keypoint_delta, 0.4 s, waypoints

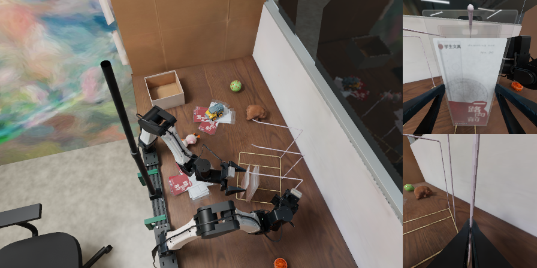R 384 1092 388, 60 16 78, 79 1 -61, 3. L 171 1037 416, 99 3 -13, -13 2 -99, 83. Camera 1240, 0 85 52, 100 0 0

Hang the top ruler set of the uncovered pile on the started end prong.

R500500500503500497496500503 L514506497502497512499498490
